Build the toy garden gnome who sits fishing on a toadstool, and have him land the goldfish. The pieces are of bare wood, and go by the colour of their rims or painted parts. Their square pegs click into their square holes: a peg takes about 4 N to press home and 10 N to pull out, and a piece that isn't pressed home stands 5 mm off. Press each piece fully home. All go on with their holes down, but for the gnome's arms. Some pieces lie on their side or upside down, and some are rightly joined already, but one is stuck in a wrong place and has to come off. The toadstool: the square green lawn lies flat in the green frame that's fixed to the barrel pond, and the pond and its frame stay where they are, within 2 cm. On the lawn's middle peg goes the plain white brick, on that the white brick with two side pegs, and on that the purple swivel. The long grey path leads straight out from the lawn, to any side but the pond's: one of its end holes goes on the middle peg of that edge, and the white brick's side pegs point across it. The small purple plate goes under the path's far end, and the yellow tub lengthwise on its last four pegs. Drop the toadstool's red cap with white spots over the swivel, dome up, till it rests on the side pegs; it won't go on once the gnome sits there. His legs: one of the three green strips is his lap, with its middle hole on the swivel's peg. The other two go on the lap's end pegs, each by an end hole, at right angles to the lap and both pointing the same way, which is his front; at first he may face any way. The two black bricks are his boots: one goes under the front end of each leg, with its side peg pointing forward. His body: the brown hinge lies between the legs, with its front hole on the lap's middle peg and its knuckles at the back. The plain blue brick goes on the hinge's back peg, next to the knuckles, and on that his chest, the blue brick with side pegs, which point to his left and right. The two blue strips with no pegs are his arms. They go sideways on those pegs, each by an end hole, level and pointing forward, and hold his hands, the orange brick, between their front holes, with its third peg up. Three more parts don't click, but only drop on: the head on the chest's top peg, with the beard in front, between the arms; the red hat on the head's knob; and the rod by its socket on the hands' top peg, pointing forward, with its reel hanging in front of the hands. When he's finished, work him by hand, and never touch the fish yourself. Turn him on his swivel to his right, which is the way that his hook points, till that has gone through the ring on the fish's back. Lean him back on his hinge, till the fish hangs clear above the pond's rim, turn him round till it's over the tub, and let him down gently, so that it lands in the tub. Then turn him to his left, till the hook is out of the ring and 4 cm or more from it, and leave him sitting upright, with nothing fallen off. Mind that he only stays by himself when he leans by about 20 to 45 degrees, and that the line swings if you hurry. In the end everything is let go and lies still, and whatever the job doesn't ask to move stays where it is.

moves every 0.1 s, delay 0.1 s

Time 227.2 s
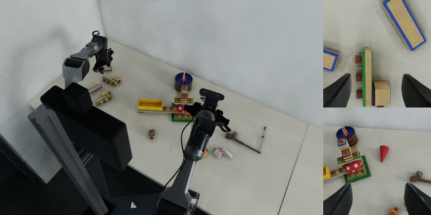C553 R542706400522563575593511464057 L415775526492599514552492585054

L492511494495498502500
L492511493494498502500
L492511493494499502500
L493510493495499502500
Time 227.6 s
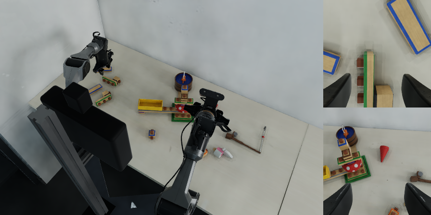C553 R542706400522563575593511464057 L414778525491599512551494586054

L493507493496499502500
L494505494496499502500
L494504494496499502500
L494504494496499502500
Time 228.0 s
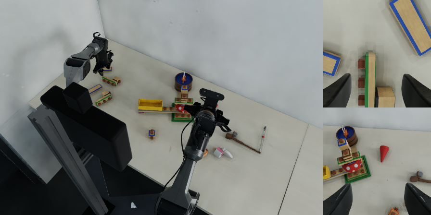C553 R542706400522563575593511464057 L414779525491599510550496586054

L494503494497500502500
L494502494497500502500
L495502495497500501500
L496502495
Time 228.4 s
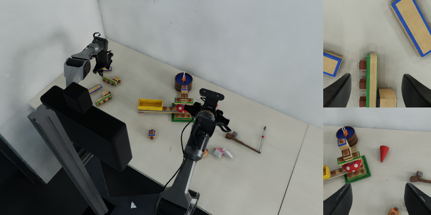C553 R542706400522563575593511464057 L413779525490599509550497586054

L498502497
L500502498
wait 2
L499510499
L499518499
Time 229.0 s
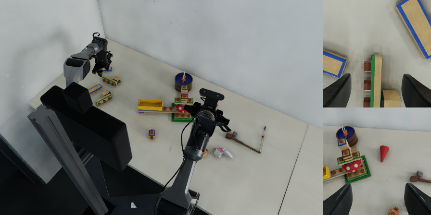C553 R542706400522563575593511464057 L412780524489599507550499587054

L498524500
L498526502
L498524505
L498521506
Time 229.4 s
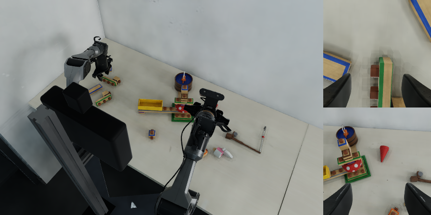C553 R542706400522563575593511464057 L412787522489599505550502586054

L498519507
L498518506
L499513506
L499508505
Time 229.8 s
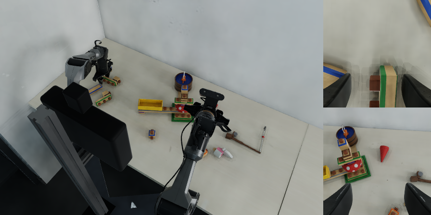C553 R542706400522563575593511464057 L411794522489599505551501586054

L500503505502499500460
L500501505502499500460
L500500504502499500461
L500500504502499500474
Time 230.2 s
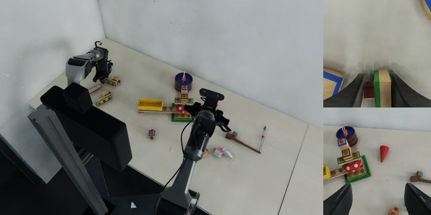C553 R542706400522563575593511464057 L411795522489599505551502586027

L500500504502499500474
L500500504502499500474
L501495504
L501490503
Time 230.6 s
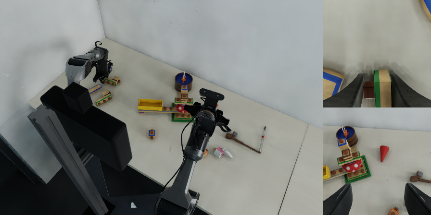C553 R542706400522563575593511464057 L410795522489599505550501587027

L501480502
L500470502
L500473501
L501480500
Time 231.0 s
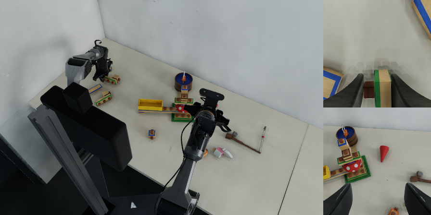C553 R542706400522563575593511464057 L410792524489599507549500587027

L501488499
L501492498
L501492499
L501492499
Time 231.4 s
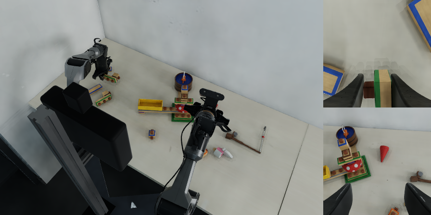C553 R542706400522563575593511464057 L410790524488599507549500587027

L501493499
L501495499
L501498500
hold
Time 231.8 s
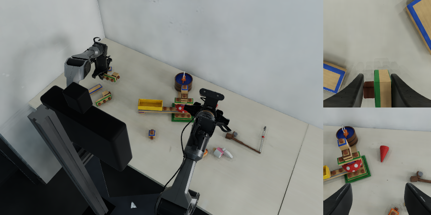C553 R542706400522563575593511464057 L410788524488599507550500587027

hold
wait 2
R490505497499493495500 L500494499
R480510494498487490500 L500487499
R476516494496482486500 L504480490500500498490
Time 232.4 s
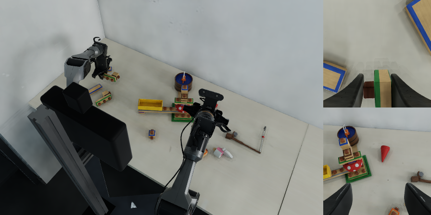C553 R540706400520563575594510467057 L410787524488599507550500587027

R480518496495482483500 L509475481500499496490
R484518499496482482500 L515477472498499493490
R487517501496483482500 L520483464496499492490
R492512502498488486500 L518492471496500494490
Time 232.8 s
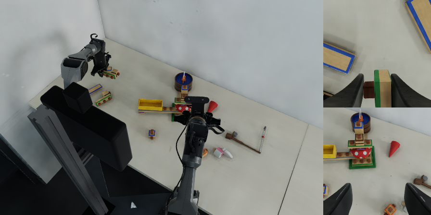C553 R532711398514564576599494487057 L413778519493599508548497588027

R493511503498488486500 L521495470496500493490
R492512503498486485500 L523495467496500492490
R494510503498489487500 L519497473496500494490
R493511504498488486500 L521498472496500493490
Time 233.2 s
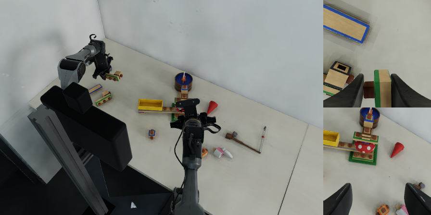C553 R529715398511565576598480503057 L419775510501600504548496588027

R492512504499486485500 L523498469496499492490
R494510504499489488500 L519499473496499494490
R493511505499488486500 L522499472496499493490
R491511506499486485500 L524500469496499492490
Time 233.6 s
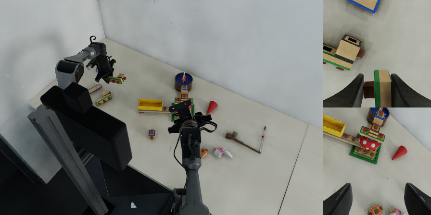C553 R526719399509565575593468517057 L425773501509600500547496588027

R493510505499489487500 L519501473496499493490
R493511506499488486500 L521501471496499493490
R491512506499486485500 L523501469495499492490
R493510506499488488500 L519501474496499494490
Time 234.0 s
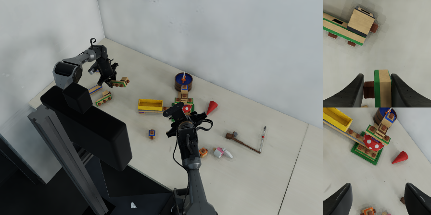C553 R522721400507565576585456529057 L431772492516599495547497588027

R491510506499487486500 L521501472496498493490
R489511507499486485500 L522501469495498493490
R491511507500489487500 L518502474496498494490
R491513508499488486500 L519503472495497493490
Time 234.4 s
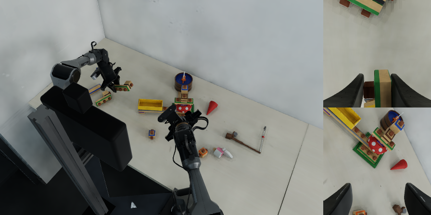C553 R519723400505564577574446541057 L438771482524597490546498589027

R488514508499486485500 L521503469495497492490
R490512507499488487500 L518503474495497494490
R489512508499487486500 L519502471494497494490
R487513509499485485500 L520502468494497493490
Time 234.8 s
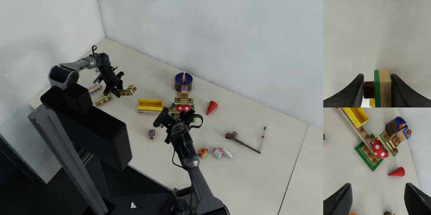C553 R516726402503564577560437550057 L444770473531594485545499589027

R489512508499488487500 L516502473495498494490
R488513507500487486500 L517503470494497494490
R486513508500486485500 L518503467493497494490
R488512507500488487500 L515503472493497495490
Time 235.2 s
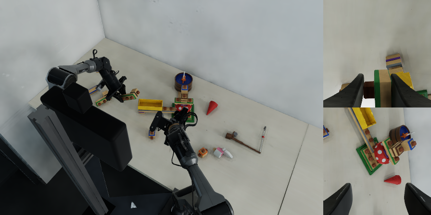C553 R512729403501564577544431557057 L449770464537591481543501590027

R486513507500486486500 L516503470492496494490
R484514507500485485500 L517503466491496494490
R487512506500487487500 L513503471493497495490
R486512507500487486500 L514503469492496496490
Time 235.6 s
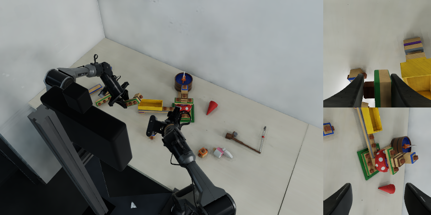C553 R507731405498564577526426562057 L454770454544586475541506591027

R483513507501485485500 L515503466491495495490
R485512506501487488500 L512503471492496496490
R484513506501486487500 L513503469490495496490
R482515506500485485500 L514504465489495496490
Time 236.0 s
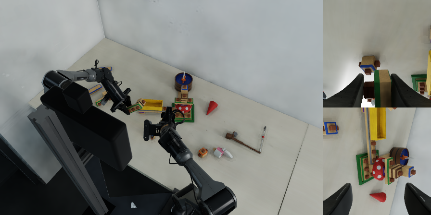C553 R503734406496563577508423563057 L459769444549581469540511591027

R484513505500487487500 L512504471491495497490
R483514505501486486500 L512505468489495498490
R481516505501485485500 L514505466487494498490
R484514504501487488500 L511505471489495499490
